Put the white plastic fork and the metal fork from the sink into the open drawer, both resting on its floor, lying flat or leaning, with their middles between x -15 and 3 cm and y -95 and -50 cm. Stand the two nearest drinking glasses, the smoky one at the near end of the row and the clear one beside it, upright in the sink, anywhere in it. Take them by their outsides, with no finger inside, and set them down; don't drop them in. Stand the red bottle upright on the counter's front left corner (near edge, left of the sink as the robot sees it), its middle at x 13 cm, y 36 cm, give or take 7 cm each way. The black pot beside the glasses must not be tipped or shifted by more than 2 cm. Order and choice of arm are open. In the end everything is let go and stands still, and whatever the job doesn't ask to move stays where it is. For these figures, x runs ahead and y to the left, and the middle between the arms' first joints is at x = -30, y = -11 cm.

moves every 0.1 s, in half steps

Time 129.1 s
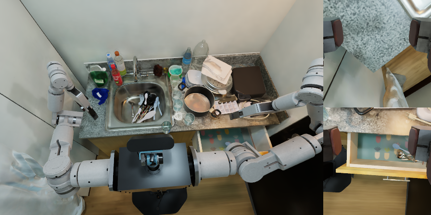C563 R611721350498596528600499509101e671672315 L373771377501600493577495437102e349730349

R481504509498500504479 L515504511500494500477
R467512516496498504479 L529512518500490500477
R440522528493498510500 L556518534502482498500e498490504
R415530540491498513500 L575522548502474496500e504486506
R400534547489496515500 L580526554502472498505
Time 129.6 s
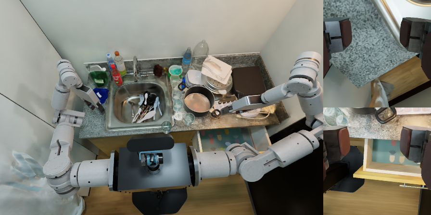C563 R597724357489596525599509510080e669672320 L385774384504600495585494448079e350729350

R390536550489496517500e479502539 L592528559504470498500
R388540552489496519500e479502541 L598528560504468496500
R390540550489496517500 L598530562504468496500
R386544546489498515500 L596536561502470498500
R384548543489498515500 L596538559502470498500
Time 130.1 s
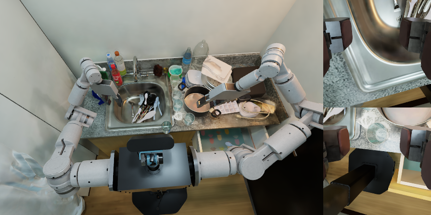C563 R561733375468593516595530511080e661674334 L414782404507600502598493480078e368730356

R387552540491500513500 L584552554502472500500
R387556536493502512500 L572566550502474500500e564530503
R385560529493504510500 L555576540502480502500e552538496
R386564527493506508500 L542586529500486504500
R386568521496506506500 L524592522500488504500
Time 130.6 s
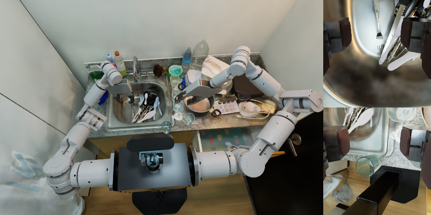C563 R529747387458590514591542504080e649679350 L430799417505600506600495501080e382736357

R386570517496506504500 L515596517498490504500
R392568516496506504500e430502549 L509598513498492506500
R397566514498508504500e431502543 L503598510498494506500
R419556510498506500500 L501588508498496506500
R436546503498502500500 L500576506498496506500
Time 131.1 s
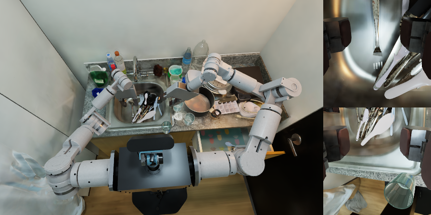C563 R502761394455588516588547496080e632681361 L433823422500600506600499508081e386743354

R458532501 L500554502
R474524496498502500500 L500536500498498502500
R488514495 L498520498
R501508492 L496510496e488500501
R505506492 L496506498e488498501
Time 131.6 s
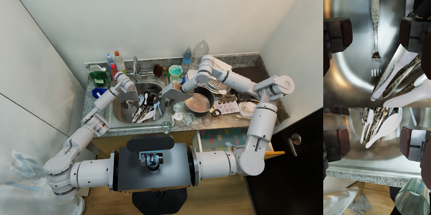C563 R497764395454587516588548495080e628682364 L433829422499600504600500509078e387744354

R503508492 L494504498
R503508492 L498506498
R502504496 L498506498
hold
hold
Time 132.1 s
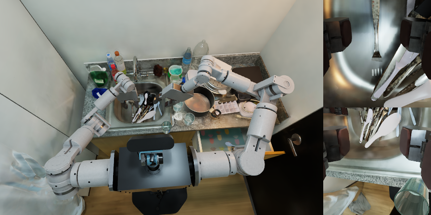C563 R497765394454587516588547494080e628682364 L433830422499600504600501509079e387744354

hold
hold
hold
L500510502500498500460
L500522504502498500460
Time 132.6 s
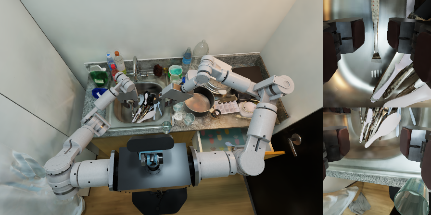C563 R497765394454587516588547494080e628682364 L433831423499600505600500510041e387745354

L498526504500498500493
L498530502
L500526502500498500506
L500522500500500500505
L498520498e490504499
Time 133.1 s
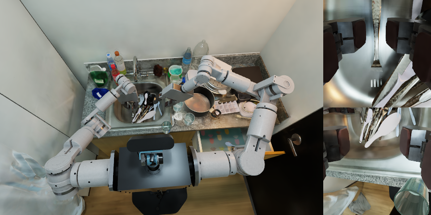C563 R497765394454587516588547494080e628682364 L433837424499600505599500511038e387747353

L498516498e490502499
L498508500
hold
hold
hold
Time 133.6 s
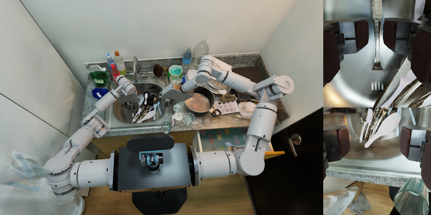C563 R497765394454587516588547494080e628682364 L433839424499600505599501511033e386747353

L500500500500500500506
hold
hold
hold
hold
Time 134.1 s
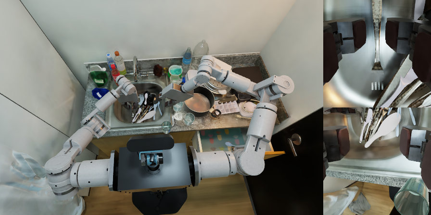C563 R497765394454587516588547494080e628682364 L433839424499600505599501511037e386747353

hold
hold
hold
hold
L500502500500500500506
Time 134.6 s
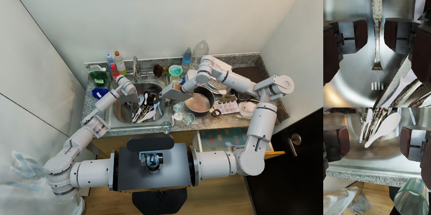C563 R497765394454587516588547494080e628682364 L433839424499600505599501511035e386747353

L500504500500500500505
hold
L500504500
L500504500
L500504500
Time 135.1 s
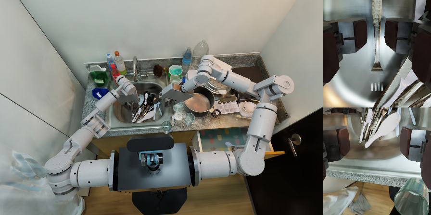C563 R497765394454587516588547494080e628682364 L433839424499600505599500511035e386747352

hold
L500504500
L500504500
L498504498
hold
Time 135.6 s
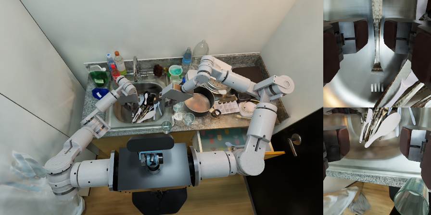C563 R497765394454587516588547494080e628682364 L433840423499600505599500511032e386747352

L500504500
hold
L500504500
hold
L500504500
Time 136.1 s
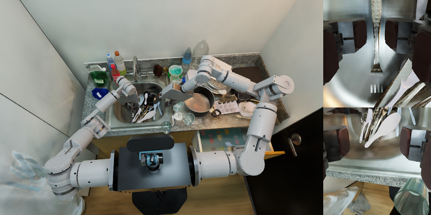C563 R497765394454587516588547494080e628682364 L433841424499600505599500511036e386748352

hold
L500504500
hold
L500502498
L500504500
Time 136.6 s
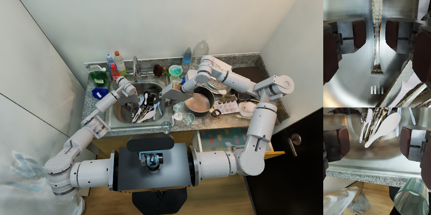C563 R497765394454587516588547494080e628682364 L433842424499600505599500511037e386748352

L500504500
L500504500
hold
L500502500
L500504498
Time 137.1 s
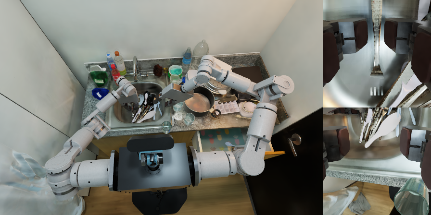C563 R497765394454587516588547494080e628682364 L433843424499600505599500511034e386748352

L500504498
L500504500
hold
L500502500
L496508498
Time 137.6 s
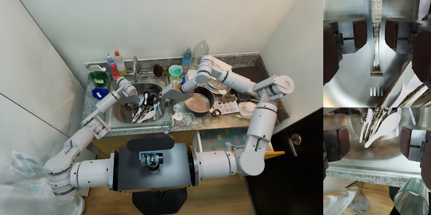C563 R497765394454587516588547494080e628682364 L433843423499600505599500511035e386748352

L500500500
L500500500
L498498500
L500496498
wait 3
L500502500500500500494
L500502500500500500494
L500502502
hold
hold
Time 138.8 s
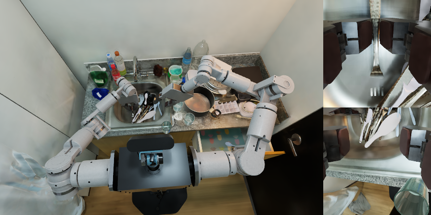C563 R497765394454587516588547494080e628682364 L433843423499600505599500511025e386749352

L500500500500500500505
hold
hold
L500502500500500500487
L500502500500500500488
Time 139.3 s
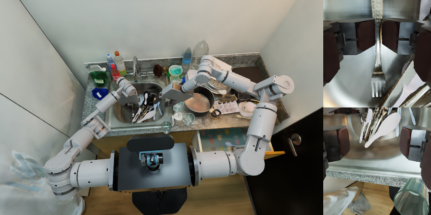C563 R497765394454587516588547494080e628682364 L433843424499600505599500511015e386749352

hold
hold
hold
hold
hold
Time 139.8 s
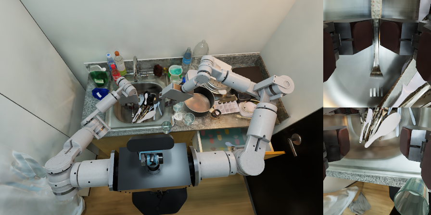C563 R497765394454587516588547494080e628682364 L433843424499600505599500511014e386749352

L500502500
hold
L500502498
hold
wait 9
L500496500500504500500
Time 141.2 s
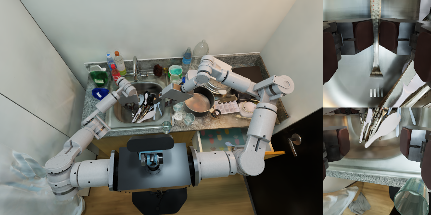C563 R497765394454587516588547494080e628682364 L433843424499600505599500511014e386749352

L500492500500508500500
L498492502500518500500
L496496502500526500500
L494496502500528500500
L496496502500528500500
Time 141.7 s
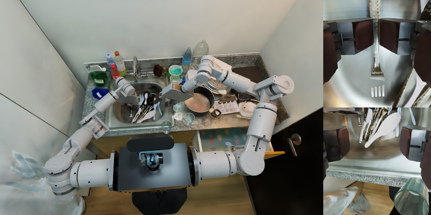C563 R497765394454587516588547494080e627682364 L432843422500600504599501490014e384748352

R482506501502502502500 L496486504500522500500
R462514501504504506500 L496474502500516500500
R432528501507508511500 L496462504502512500500
R410540503509512515500 L496456504502510500500e502488504
R394548498511512517500 L498454504500510500500e506486506
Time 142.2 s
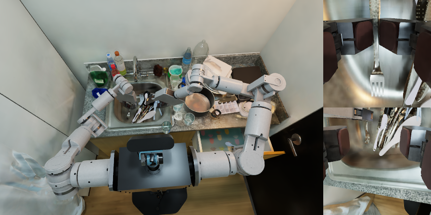C563 R480771396448581526582556490080e619685367 L430835422500600504597501475014e382744353

R388550500511514517500 L500454504500510500500
R386550495513512517500 L498454504500510500500
R384550495513512517500e394520520 L498454504500510500500
R388556496511510519500e394542518 L496454504502510500500
R390560498511508519500 L498454504502510500500
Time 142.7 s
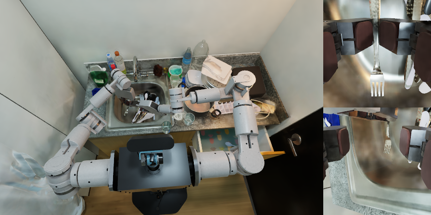C563 R449784398438567542569572487080e597694373 L429823423500600505594501466014e382738356

R411568503507504519500 L498454504500510500500
R431570509507498519500 L498452504500510500500
R457570515505496516500 L498460504500508500500
R467568514501494516500 L498468504500508498500
R481552513499496512500 L500482502
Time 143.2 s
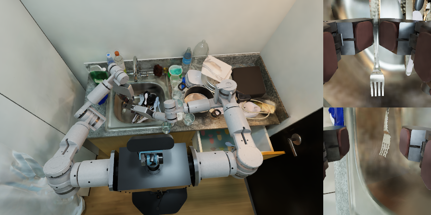C563 R434801402428554543556582492080e590717374 L429813423501600504591501458014e381732358

R493536512500498506500 L500496502
R496518506 Le508508499
R500506502 Le510508499
hold
hold
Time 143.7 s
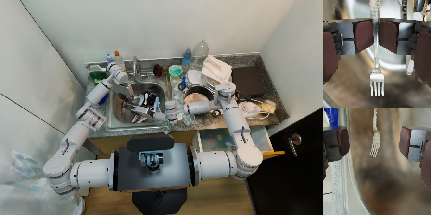C563 R433805403426553543555583492080e591721373 L428811424501600505591501458014e382733358

hold
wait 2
R487508507500500500494
R475518514500500500494
R466526520
R460532523
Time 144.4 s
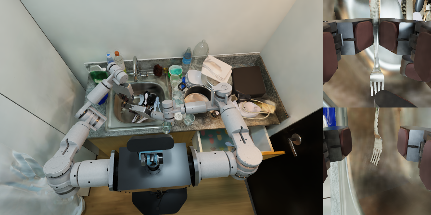C563 R429808406426552543554584492074e587723372 L429811424502600505591501458014e382733358

R460532521
R462528519
R466524520e469526490
R468522520e473526488
R473522518
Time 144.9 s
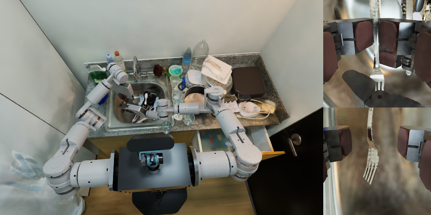C563 R419816413427553543555583492074e578729370 L429811424502600505591501458014e382733358

R475518514
R481514511502500500469
R485512509502500500469
R492506503500500500486
R498500502500500500490
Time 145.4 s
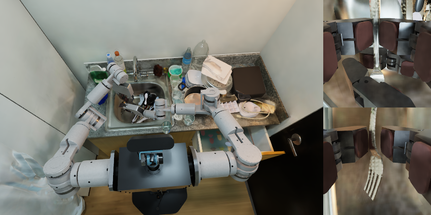C563 R415818415426552543554584493030e573731368 L429811424502600505591501458014e382733358

R500498500500500500496
R500498500500500500493e506514496
R500500500500500500495e506516496
hold
R500498500
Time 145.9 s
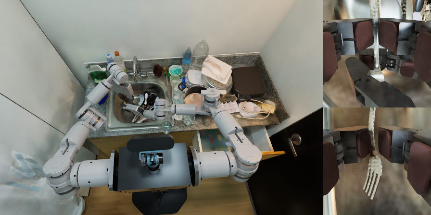C563 R415819415426552543554584492023e574733368 L429811424502600505591501458014e382733358

hold
R500498500500500500495
R500498500500500500495
hold
Re504512496
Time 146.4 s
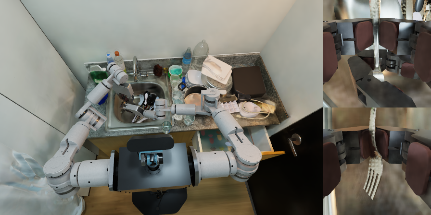C563 R415818415426552543555583493018e574733368 L429811424502600505591501458014e382733358

Re504510498
hold
hold
hold
L500498500500500500513
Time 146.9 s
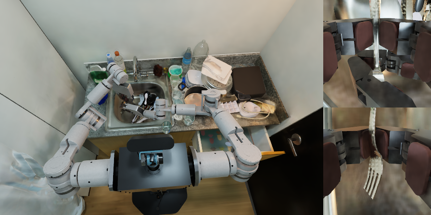C563 R415819415426552543555583492018e574734368 L429811424502600505591501458014e382733358

L500498500500500500513
hold
hold
L502484502500500500505
L502468504
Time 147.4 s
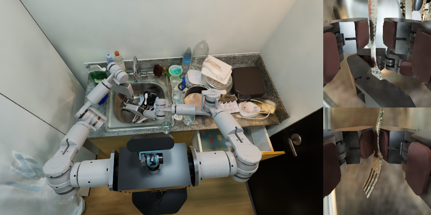C563 R415818415426552543555583493018e574734368 L429811423502600504591500458029e382732358

L491460511500500500491
L481456515502500500489
R504498496496498496500e502484506 L469456518
R511494493493496491500e499460512 L460458519e500472506
R513486493489494487500 L467468516e506480504
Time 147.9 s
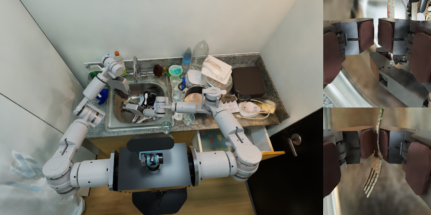C563 R415818413427556540557582491018e574730369 L423800427502600505590501457017e381725359

R515486493489492483500 L479480510
R514484495489492485500e493448508 L492490505
R515482493489492485500e498474504 L498496502
R515486493487492485500
R513484493487492485500
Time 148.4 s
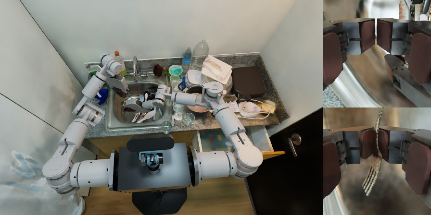C563 R420816410434571526571570488018e572718371 L420797429501600505590501457016e381724360

R513486491487494485500 Le514504499
R511484489487492485500 Le516504499
R513484491489492485500 L504500498
R511484491489494487500
R507488492491496489500
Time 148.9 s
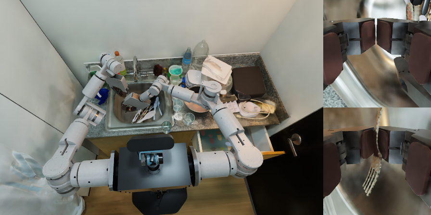C563 R425812407445583512582556486018e565714369 L420796429502600506590501457016e382724360

R502492494494496494500
R500496498e490506495
hold
hold
hold
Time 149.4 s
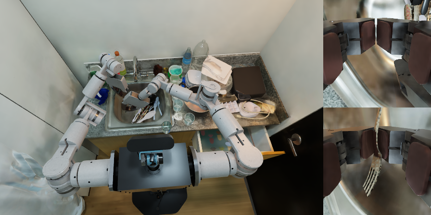C563 R425811407446584510583554487018e563713369 L420796429502600506591501458016e383724360

hold
R513484493502498498500
R527470488
R547446484506494498500
R566428479508488497500
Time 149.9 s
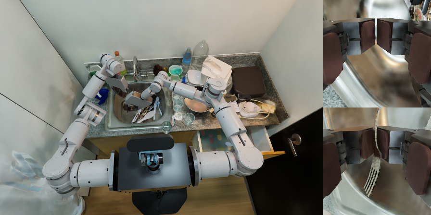C563 R432802402447584510584554492017e571707371 L420796429502600506591501457016e383724360

R576420478508488497500
R578416478508490497500
R586420478510488497500
R590426479510488497500 Le512502501
R604434480510488495500 Le514502499
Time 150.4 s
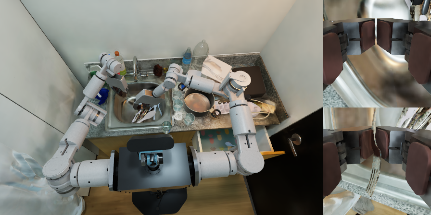C563 R455782395449586511586550506017e593692373 L420796429502600506590501457016e383725360

R612440480510486497500
R622452483510486497500e613480484
R630462484510486495500
R632470484510486497500 L504506502500506500540
R635476488510488497500 L508512503502512500540
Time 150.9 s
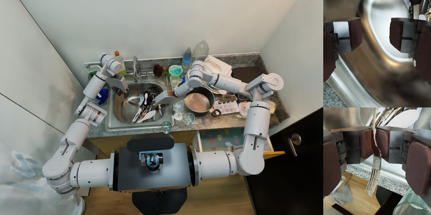C563 R485772389451586512586546522017e621686368 L421796429502600506590501456047e384725360

R637478488510488495500 L512520503506522502534
R635476486510488497500 L518528505508532503524
R635476486510488497500 L520534505508538501507
R637478488510488495500 L522536506508542501500
R635478488508488497500 L522536506508544501500
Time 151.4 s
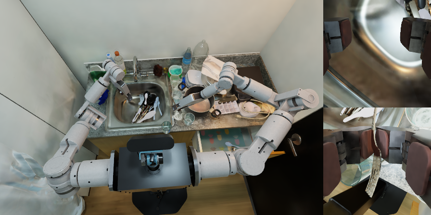C563 R525766383453588513583538540017e654686347 L426805431504599513568507427079e381733358

R633478486508488497500 L522536506508544501500
R634480482510490497500e591508387 L522538506510542503500
R634482478508490499500e584512376 L522538506510542503500e491534487
R633490470506490498500 L522538506508542501500
R631494462506490498500 L524536506508542501500
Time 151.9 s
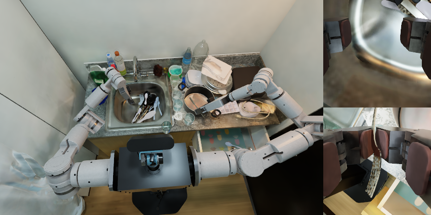C563 R561762375454588514578532554017e675691316 L433815433510598519532515406081e377740355

R626500449504488500500 L522536506510542501500
R625506443504488502500 L521536508510542501500
R621510437502490502500 L519536507508542503500
R616514430500490502500 L521536508508542501500
R616514430500490504500 L519534507508538501500
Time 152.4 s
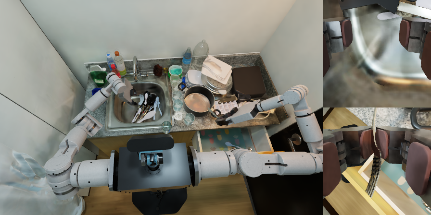C563 R594764357452587509569531566017e683702283 L440824436518596522491524403078e373744352

R616514430500490504500 L518532505508536501500
R614522430500490502500 L516526505508530501500
R611532432500492502500e487548427 L510520505506522502500
R595562441500492504500e483546433 L508514503504516502500
R578586456500492504500 L504508502502510500500e508512495
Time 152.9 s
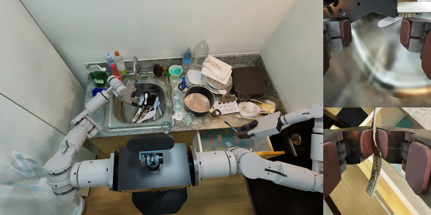C563 R622775339449586504560532574018e680711261 L443829436522595522469529409079e372746351

R550614470 L502504502e510514495
R525630486
R511634491
R502636498
R498636500
